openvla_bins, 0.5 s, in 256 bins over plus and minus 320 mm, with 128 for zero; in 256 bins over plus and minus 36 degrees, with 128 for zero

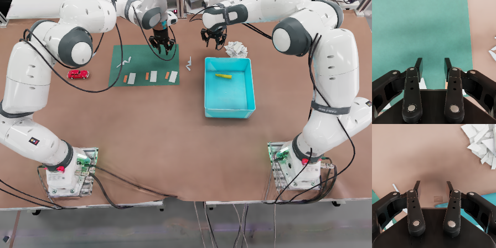R 146 -436 1248, -1 45 89, 95 28 -13, 46. L -125 -401 1244, 2 47 88, 98 18 -12, 36. Camera 1028, -2 -43 -90

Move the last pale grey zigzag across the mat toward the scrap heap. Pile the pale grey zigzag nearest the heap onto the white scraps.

91 142 129 127 107 86 135 74 131 128 135 151 180 104
